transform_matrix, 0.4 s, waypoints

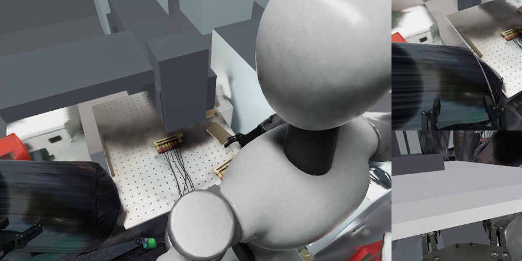R 277 -96 58, -12 99 -11, -99 -12 0, 70. L 257 529 228, 72 -41 -56, -49 -87 0, 70. Camera -132 297 816, 56 -32 -76, -49 -87 0
right matrix: 0.014 -0.993 -0.118 0.277 -0.104 -0.118 0.987 -0.096 -0.994 -0.001 -0.105 0.058; gripper: 0.070
left matrix: 0.483 -0.495 0.722 0.257 -0.278 -0.869 -0.409 0.529 0.830 -0.003 -0.558 0.228; gripper: 0.070

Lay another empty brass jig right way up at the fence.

right matrix: -0.092 -0.952 0.291 0.406 -0.084 0.299 0.951 -0.091 -0.992 0.063 -0.107 0.098
